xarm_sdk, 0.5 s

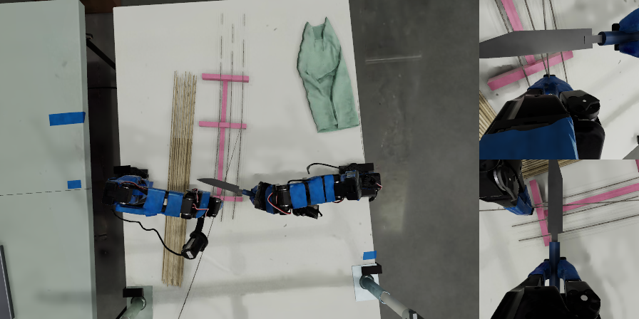R -24 -27 104, -3 32 -95, 94 -31 -13, 15. L -55 66 81, -8 -40 -91, -32 -86 40, 2. Camera 27 24 809, 6 -1 -100, -2 -100 1
right.set_servo_cartesian([-23.8, -27.1, 104.4, -172.1, -17.1, 69.6])
right.set_gripper_position(107)
left.set_servo_cartesian([-55.3, 65.7, 80.9, 156.4, -3.5, -18.9])
left.set_gripper_position(14)

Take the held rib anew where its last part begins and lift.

right.set_servo_cartesian([-40.3, -28.6, 95.8, -171.8, -15.7, 69.1])
right.set_gripper_position(0)
left.set_servo_cartesian([-55.3, 65.8, 80.5, 156.4, -3.5, -18.9])
left.set_gripper_position(0)
